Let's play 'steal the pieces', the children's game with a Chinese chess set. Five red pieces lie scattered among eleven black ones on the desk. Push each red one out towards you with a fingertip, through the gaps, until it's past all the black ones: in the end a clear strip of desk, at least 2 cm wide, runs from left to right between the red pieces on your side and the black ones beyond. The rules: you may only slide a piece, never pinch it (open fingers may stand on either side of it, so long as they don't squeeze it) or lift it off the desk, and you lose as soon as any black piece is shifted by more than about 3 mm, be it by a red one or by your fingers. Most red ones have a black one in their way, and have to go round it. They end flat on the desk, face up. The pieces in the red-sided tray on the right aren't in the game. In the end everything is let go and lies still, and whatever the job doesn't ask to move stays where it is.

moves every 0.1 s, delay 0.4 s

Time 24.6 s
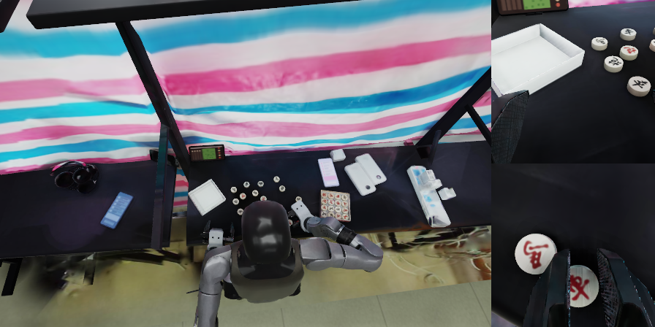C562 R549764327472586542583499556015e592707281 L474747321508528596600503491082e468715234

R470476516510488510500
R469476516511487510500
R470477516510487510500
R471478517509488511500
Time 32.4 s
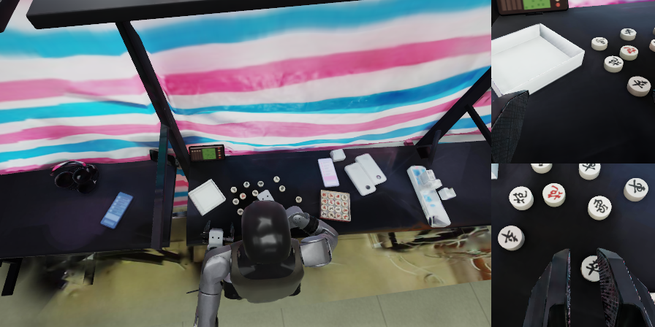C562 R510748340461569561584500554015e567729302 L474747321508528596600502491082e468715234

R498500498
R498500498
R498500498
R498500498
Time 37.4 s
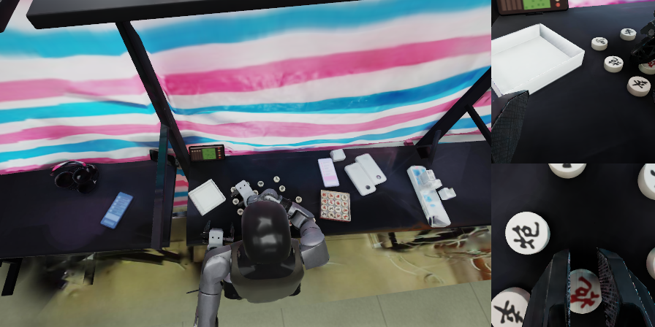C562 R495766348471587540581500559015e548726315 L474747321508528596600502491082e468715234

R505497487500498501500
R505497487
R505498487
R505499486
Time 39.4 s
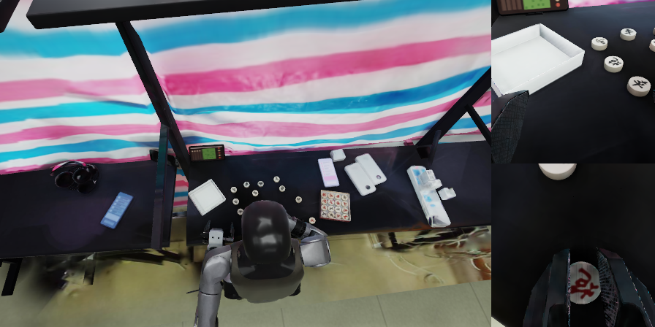C562 R505765325468586539576500564015e561733300 L474747321508528596600502491082e468715234

R537460529514498513540
R539459533516499513540e546470478
R540459534516499513533e542468472
R541457536517500513520
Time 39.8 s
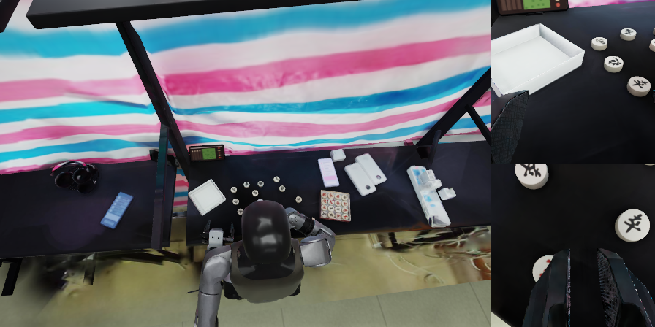C562 R512758329463582544576499565022e568730300 L474747321508528596600502491082e468715234

R540455538518500513508
R528467528514501508500
R516481518509502503500
R506492508504501501500
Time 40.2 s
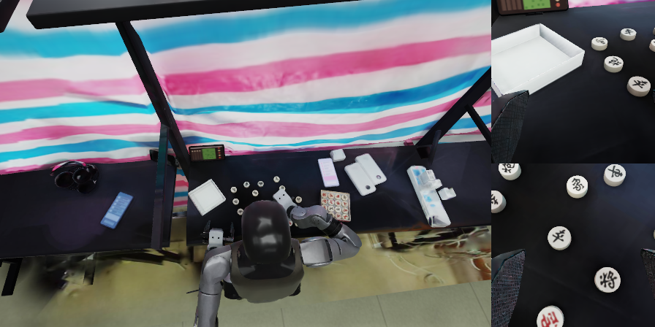C562 R526746339451569554575502566077e583720292 L474747321508528596600502491082e468715234

R505498505
R505500504
R506501503
R504500502
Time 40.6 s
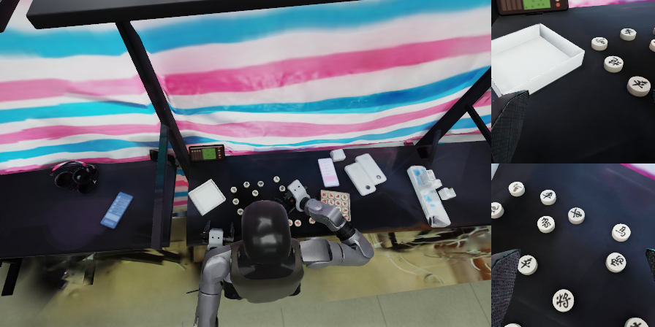C562 R533736346444556562574501567081e588715286 L474747321508528596600502491082e468715234

R503500502
hold
hold
hold
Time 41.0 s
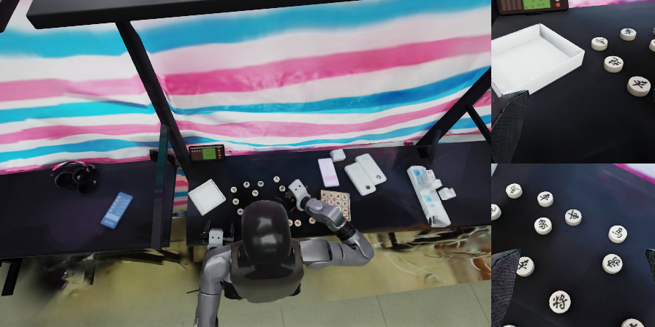C562 R534736347445555562575500566081e588715286 L474747321508528596600502491082e468715234

hold
hold
hold
hold
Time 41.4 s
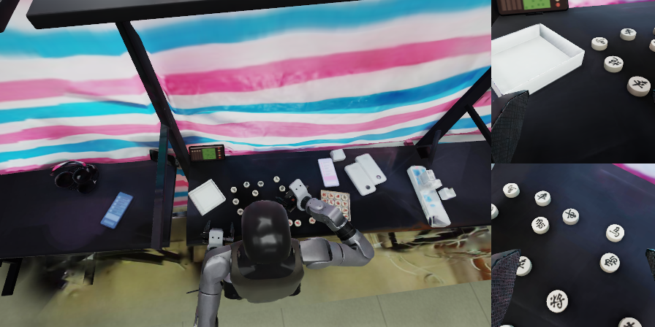C562 R534736348445555563575500566081e588714286 L474747321508528596600502491082e468715234

hold
hold
hold
hold
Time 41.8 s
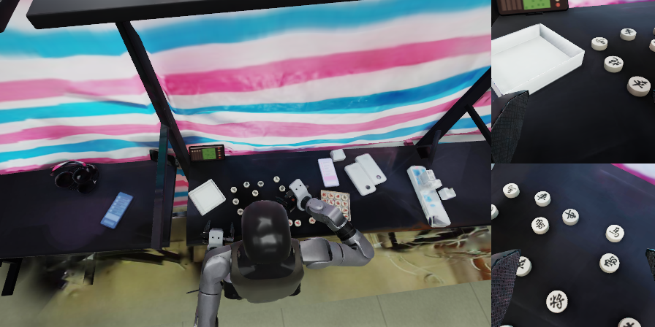C562 R534736348445555563575500566081e588714286 L474747321508528596600502491082e468715234

hold
hold
hold
hold
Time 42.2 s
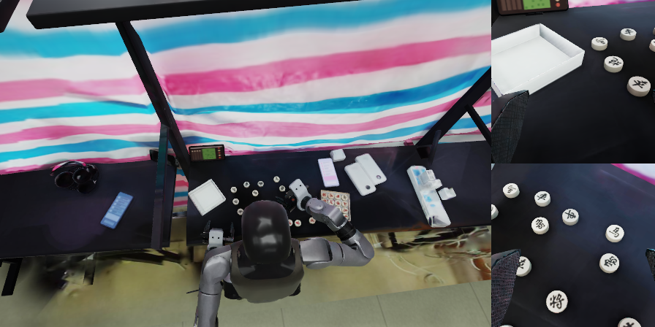C562 R534736348445555563575500566081e588714286 L474747321508528596600502491082e468715234

done
